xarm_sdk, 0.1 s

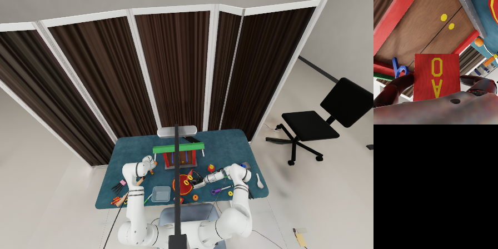R 389 -47 153, 82 57 0, -42 61 -67, 65, tips 0 91 124, -9 145 139, -14 82 80, -29 82 69, -48 84 66. L 394 330 143, -30 -35 -89, 48 75 -46, 23, tips -5 98 109, 14 117 136, 14 82 76, 29 81 63, 47 85 58. Camera -106 -20 1255, 69 -2 -73, -7 -100 -4
right.set_servo_cartesian([389.4, -46.7, 152.9, -89.7, 47.6, -55.1])
right.set_gripper_position(579)
right.move_thumb(0.0, 91.3, 124.3)
right.move_index(-8.6, 145.0, 138.8)
right.move_middle(-13.6, 82.2, 79.8)
right.move_ring(-29.1, 81.9, 68.7)
right.move_little(-48.3, 84.2, 66.1)
left.set_servo_cartesian([393.6, 330.0, 143.0, -152.8, -3.0, 145.5])
left.set_gripper_position(206)
left.move_thumb(-4.9, 98.0, 109.4)
left.move_index(13.6, 117.4, 136.4)
left.move_middle(13.9, 82.4, 75.7)
left.move_ring(28.8, 81.4, 63.5)
left.move_little(46.8, 85.2, 58.1)

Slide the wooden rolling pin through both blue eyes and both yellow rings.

right.set_servo_cartesian([383.8, -31.4, 152.9, -93.0, 55.8, -63.6])
right.set_gripper_position(184)
right.move_thumb(0.0, 91.2, 124.4)
right.move_index(-8.7, 144.1, 138.8)
left.set_servo_cartesian([386.4, 346.8, 159.2, -150.6, -1.8, 156.0])
left.set_gripper_position(0)
left.move_thumb(-4.9, 97.9, 109.5)
